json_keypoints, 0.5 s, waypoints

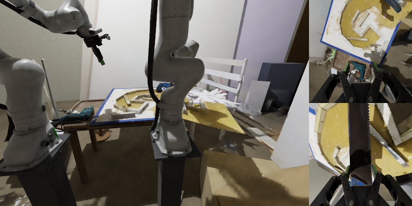R 416 -437 154, 23 29 -93, -85 -41 -34, 73. L 380 73 343, 28 -27 -92, -91 -38 -16, 80. Camera -579 -153 414, 93 -12 -36, -13 -99 0
{"right": {"points": [388.0, -471.7, 264.9, 455.4, -417.8, 169.4, 376.7, -456.0, 137.6]}, "left": {"points": [346.6, 104.9, 454.1, 334.3, 53.8, 335.2, 424.9, 92.0, 351.2]}}

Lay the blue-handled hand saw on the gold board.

{"right": {"points": [497.0, -452.0, 249.7, 510.0, -353.1, 178.1, 487.9, -387.2, 145.8]}, "left": {"points": [398.6, -20.3, 442.5, 368.6, -43.6, 320.2, 447.6, -80.2, 340.5]}}
